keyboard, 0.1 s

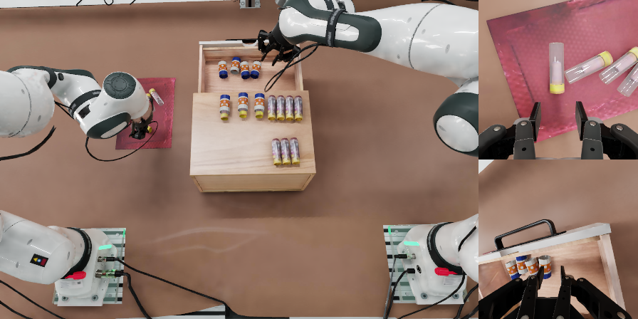R 71 864 627, -33 94 0, 91 31 -28, 35. L -338 970 453, -14 97 18, 25 -14 96, 42. Camera 1046, -3 95 32, 100 3 0

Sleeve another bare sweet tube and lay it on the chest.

R> a1
